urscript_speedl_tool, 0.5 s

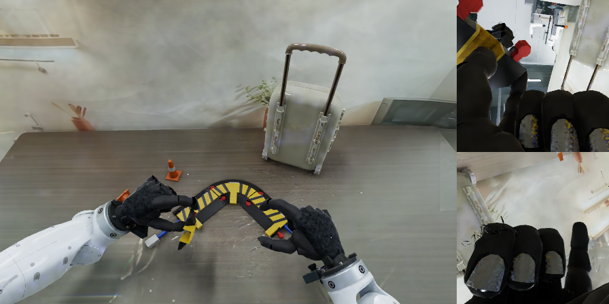R 68 511 259, -97 18 14, -8 31 -95, 48, tips -7 -131 203, -2 -187 197, 3 -134 103, 12 -132 88, 23 -131 82. L -92 509 280, 86 40 -32, 50 -54 67, 27, tips -33 142 187, -30 173 181, -32 128 99, -19 132 92, -5 139 85. Camera 700, -2 74 67, 100 2 0

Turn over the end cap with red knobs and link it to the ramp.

speedl(in_tool([-0.048, -0.003, 0.004, -0.06, -0.45, -0.21]), a=5) # right
rq_move(120) # right
set_thumb([0.000, 0.000, 0.000]) # right
set_index([0.000, 0.000, 0.000]) # right
set_middle([0.000, 0.000, 0.000]) # right
set_ring([0.000, 0.000, 0.000]) # right
set_little([0.000, 0.000, 0.000]) # right
speedl(in_tool([-0.038, 0.082, 0.063, -0.37, -0.32, -0.09]), a=5) # left
rq_move(254) # left
set_thumb([0.000, 0.000, 0.000]) # left
set_index([0.000, 0.000, 0.000]) # left
set_middle([0.000, 0.000, 0.000]) # left
set_ring([0.000, 0.000, 0.000]) # left
set_little([0.000, 0.000, 0.000]) # left
